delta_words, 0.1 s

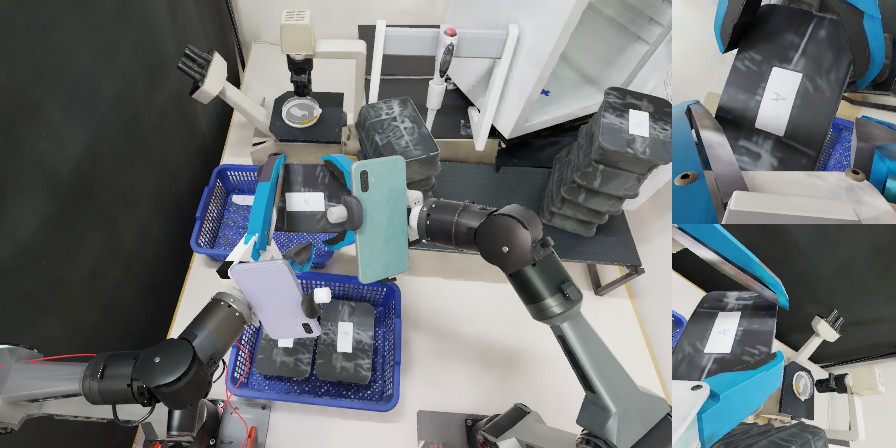R -11 532 382, -76 43 49, -2 -77 64, 118. L -70 539 358, 45 24 86, 35 84 -42, 126. Camera 915, 0 85 53, 100 0 0

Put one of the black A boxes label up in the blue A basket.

R right 5 up 3 away 2 tipaway 15 ccw 7 tipright 13 close 17 L right 25 up 5 near 1 tipaway 4 cw 3 tipleft 1 open 1
